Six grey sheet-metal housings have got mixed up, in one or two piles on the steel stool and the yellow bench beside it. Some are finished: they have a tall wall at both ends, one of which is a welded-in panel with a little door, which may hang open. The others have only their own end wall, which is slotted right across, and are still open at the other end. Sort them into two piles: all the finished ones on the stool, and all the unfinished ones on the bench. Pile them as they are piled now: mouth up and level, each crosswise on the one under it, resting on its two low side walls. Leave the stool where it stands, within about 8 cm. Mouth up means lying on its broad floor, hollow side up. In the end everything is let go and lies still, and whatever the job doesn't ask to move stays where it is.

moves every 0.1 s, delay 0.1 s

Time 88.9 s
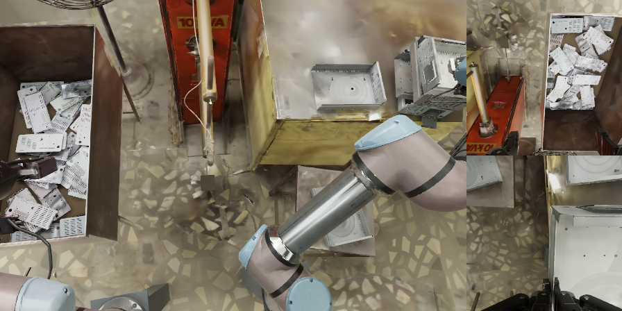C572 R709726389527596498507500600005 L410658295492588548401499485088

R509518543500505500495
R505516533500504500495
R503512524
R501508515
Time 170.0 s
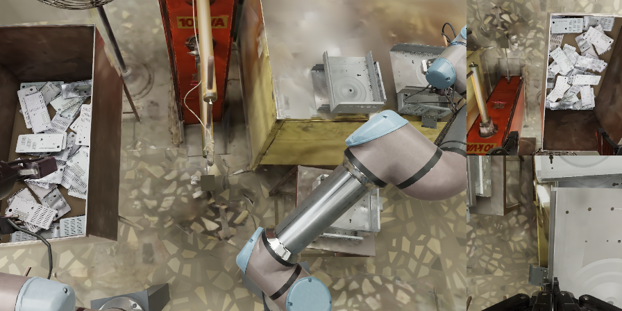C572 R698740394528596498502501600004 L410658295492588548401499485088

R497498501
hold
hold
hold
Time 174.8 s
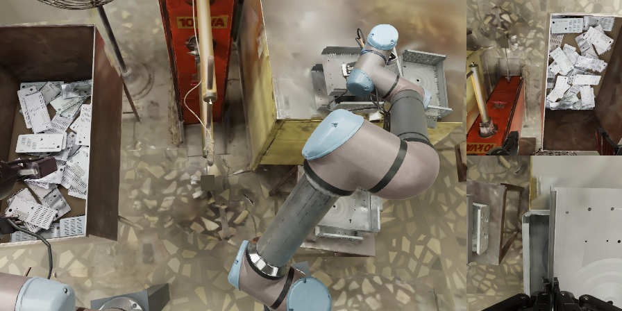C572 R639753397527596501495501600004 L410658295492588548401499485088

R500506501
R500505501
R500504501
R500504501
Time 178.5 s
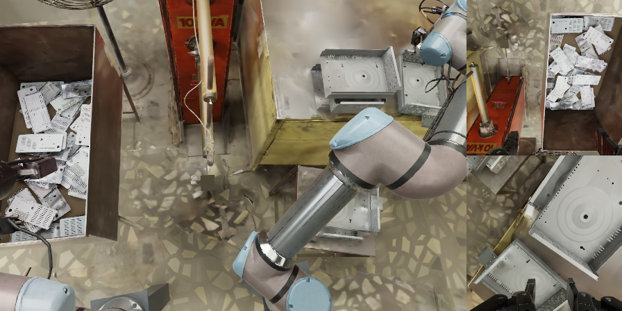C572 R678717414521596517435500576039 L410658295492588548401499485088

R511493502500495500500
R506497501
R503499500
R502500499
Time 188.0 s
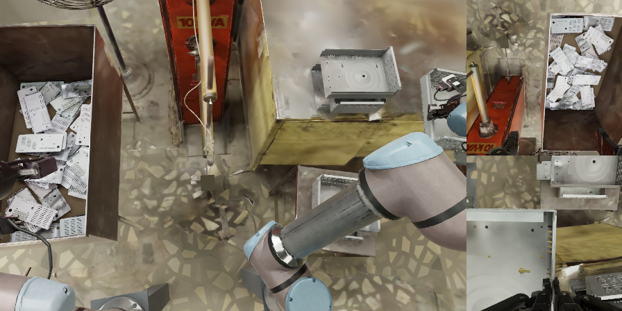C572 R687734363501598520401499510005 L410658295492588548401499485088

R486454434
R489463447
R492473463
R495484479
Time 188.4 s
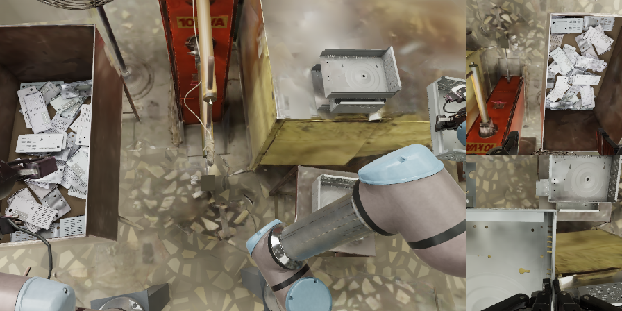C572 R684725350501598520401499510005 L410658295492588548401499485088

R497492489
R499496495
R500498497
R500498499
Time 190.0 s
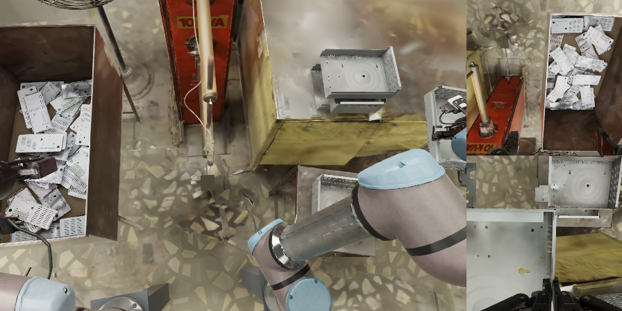C572 R683735345502598520401500510005 L410658295492588548401499485088

R475611464
R465617457
R469590465
R460590460
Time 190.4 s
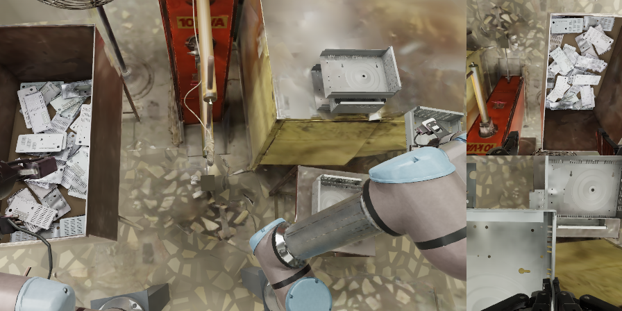C572 R677761336502598520401500510005 L410658295492588548401499485088

R451588456
R438590449
R427589443
R440566454
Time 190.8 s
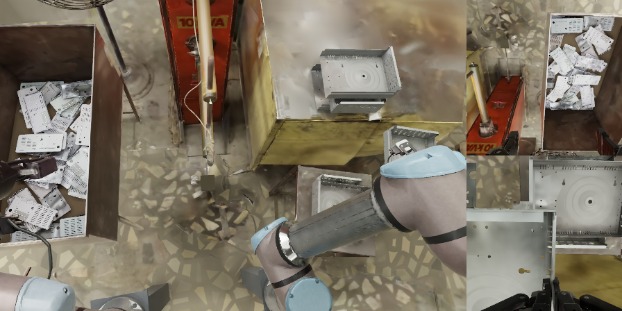C572 R665782326502598520401500510005 L410658295492588548401499485088

R434558453
R430549452
R423544450
R419537449
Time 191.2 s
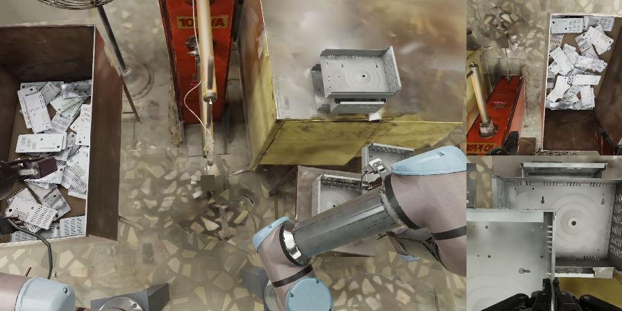C572 R649796314502598520401500510005 L410658295492588548401499485088

R420527451
R426518456
R435510463
R447505471
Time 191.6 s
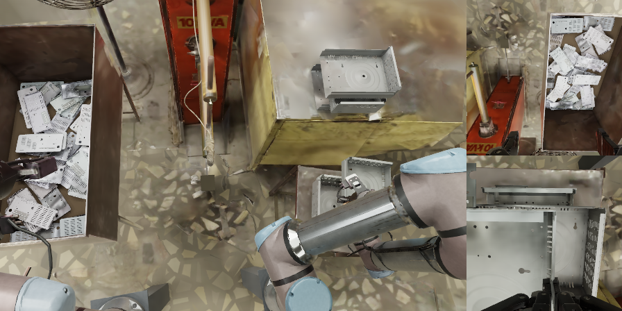C572 R631802303502598520401500510005 L410658295492588548401499485088

R461502479
R475501486
R485500492
R492500495
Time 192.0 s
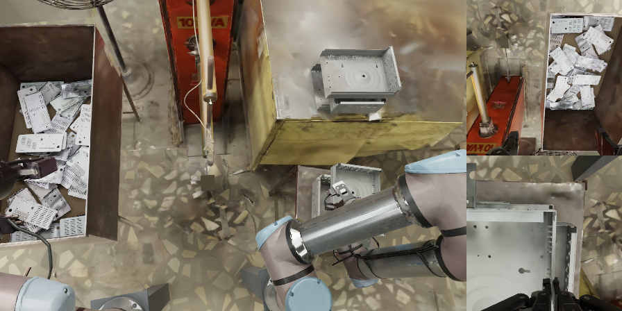C572 R622803298502598520401500510005 L410658295492588548401499485088

R496500498
R497500499
R498501499
hold
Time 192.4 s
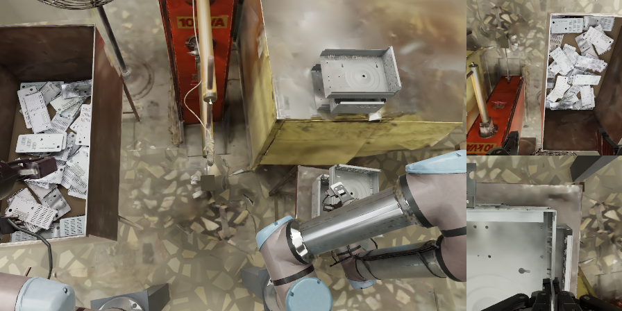C572 R621803298502598520401500510005 L410658295492588548401499485088

hold
hold
hold
hold
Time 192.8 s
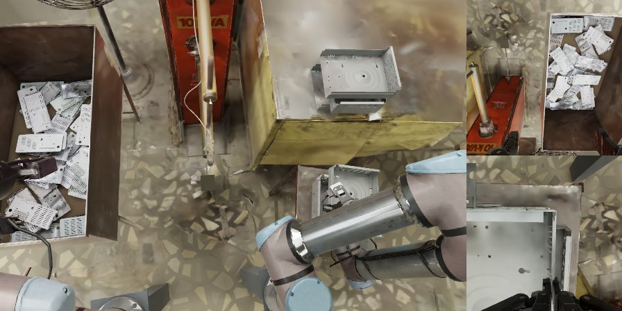C572 R621803297502598520401500510005 L410658295492588548401499485088

hold
R501504500
R501508500
R501512500
R501514500
R501515500
R501515500
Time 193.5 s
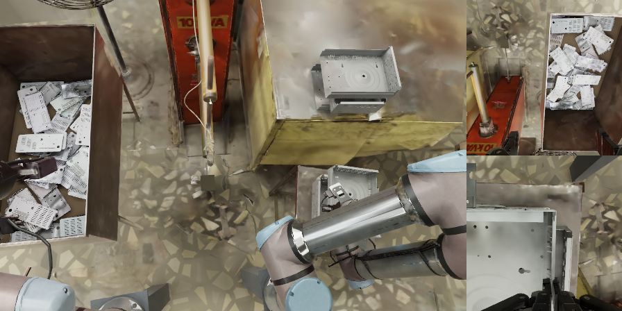C572 R621806297502598520401500510005 L410658295492588548401499485088

R501514500
R500513500
R500512500
R500511500
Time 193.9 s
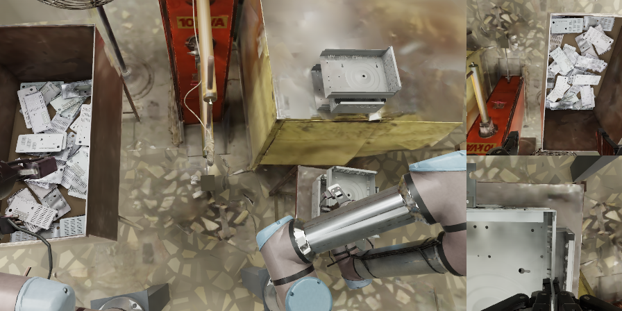C572 R621809297502598520401500510005 L410658295492588548401499485088

R501510500
R501509500
R501508501
R501507501
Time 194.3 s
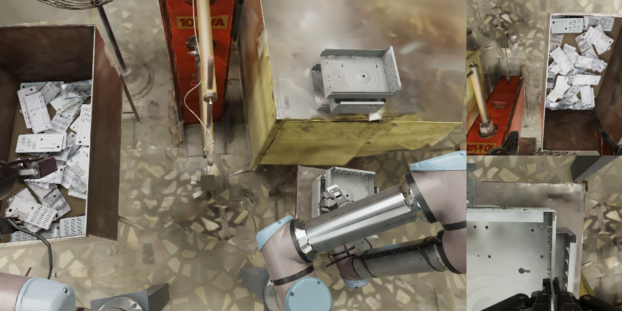C572 R621812297502598520401500510005 L410658295492588548401499485088

R501506501
R500505501
R500505500
R500505500
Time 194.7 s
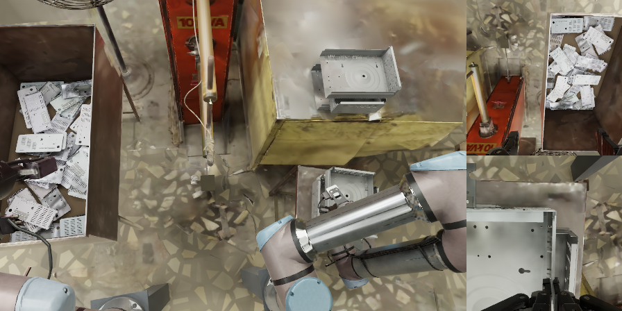C572 R621813297502598520401500510005 L410658295492588548401499485088

R500505500
R501504501
R501504501
R501504501
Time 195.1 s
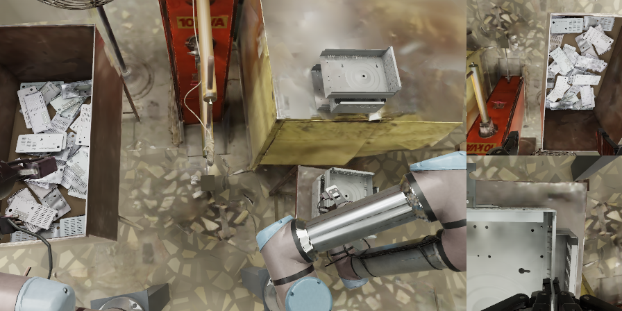C572 R621814297502598520401500510005 L410658295492588548401499485088

R500504501
R500504500
R500504500
R500504500
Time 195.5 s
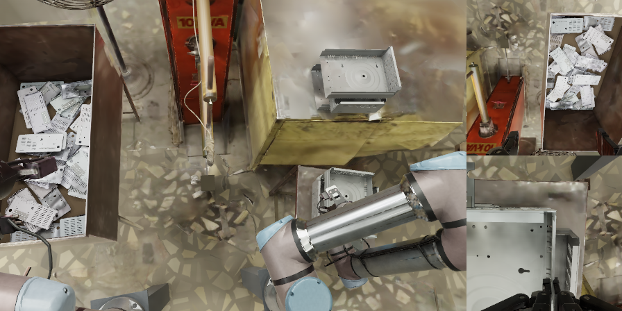C572 R621815297502598520401500510005 L410658295492588548401499485088

R500504500
R501503500
hold
hold
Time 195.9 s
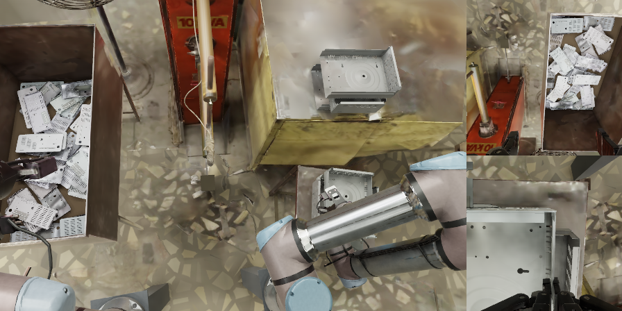C572 R621816297502598520401500510005 L410658295492588548401499485088

hold
hold
R500500500500500500535
R500499500500500500535
R500499500500500500535
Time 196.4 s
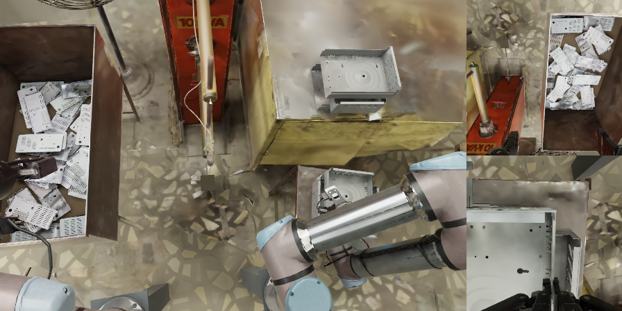C572 R621816297502598520401500510005 L410658295492588548401499485088

R500499500500500500535
R500488500500500500529
R500478500500500500513
R499468500
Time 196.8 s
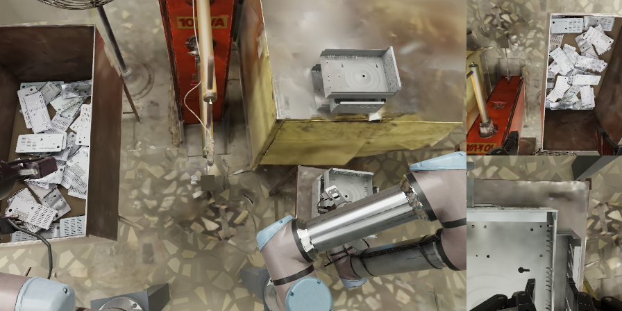C572 R621815297502598520401500510039 L410658295492588548401499485088

R499461500
R499469500
R499478500
R498487500
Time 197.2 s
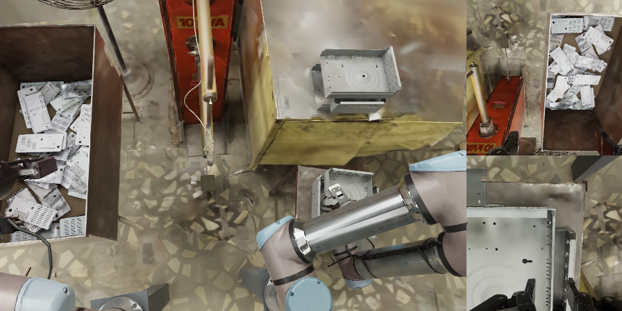C572 R621807297502598520401500510039 L410658295492588548401499485088

R498494500
R498497500
R498499500
hold
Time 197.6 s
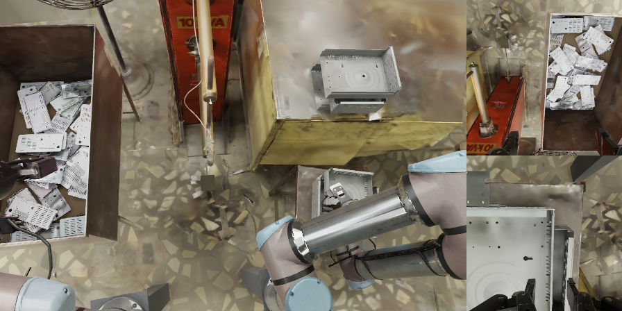C572 R621805297502598520401500510039 L410658295492588548401499485088

hold
hold
hold
hold
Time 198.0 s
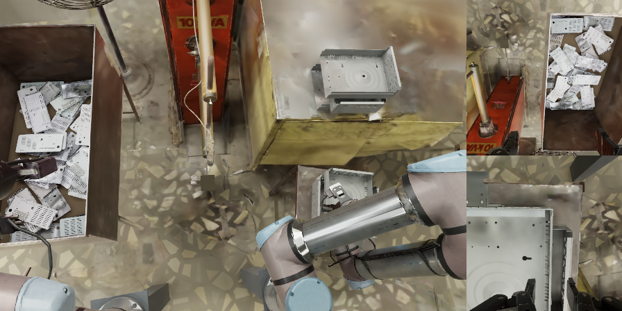C572 R621805297502598520401500510039 L410658295492588548401499485088

hold
hold
hold
hold
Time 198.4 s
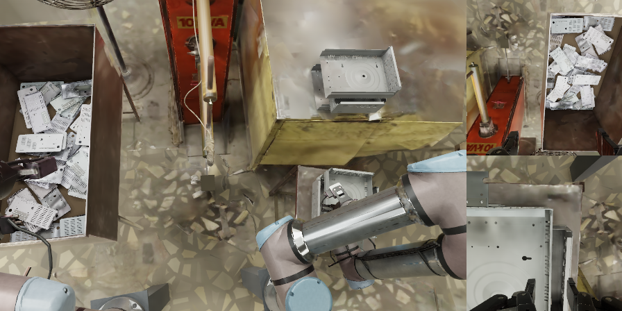C572 R621805297502598520401500510039 L410658295492588548401499485088

hold
hold
hold
hold
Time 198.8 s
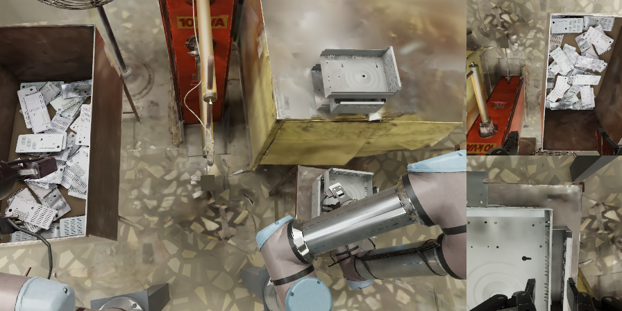C572 R621805297502598520401500510039 L410658295492588548401499485088

hold
hold
hold
hold
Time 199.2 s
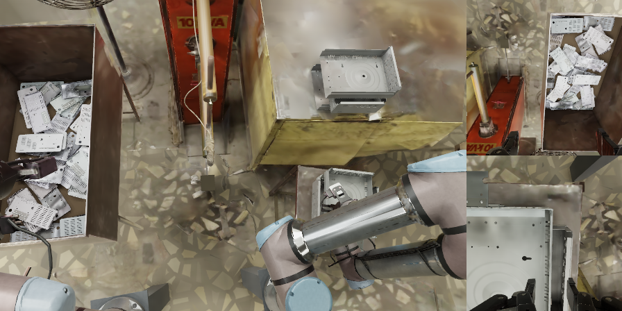C572 R621805297502598520401500510039 L410658295492588548401499485088

done
